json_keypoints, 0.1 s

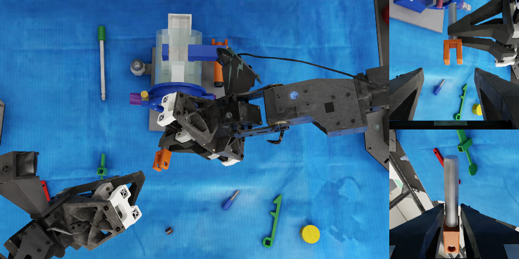R -60 26 196, -10 70 -71, -31 -70 -64, 11. L -124 83 253, 61 -50 -62, 8 -74 67, 41. Camera -168 -2 809, 21 -2 -98, 1 -100 2
{"right": {"points": [-47.5, -57.5, 281.4, -54.7, 36.9, 206.0, -64.4, 15.4, 186.3]}, "left": {"points": [-196.9, 143.4, 327.2, -121.6, 60.9, 273.8, -126.2, 106.0, 232.7]}}

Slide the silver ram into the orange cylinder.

{"right": {"points": [-50.1, -48.7, 292.1, -56.5, 45.5, 217.3, -63.3, 32.3, 203.9]}, "left": {"points": [-196.8, 143.5, 327.3, -121.5, 60.8, 274.1, -126.1, 106.3, 232.6]}}
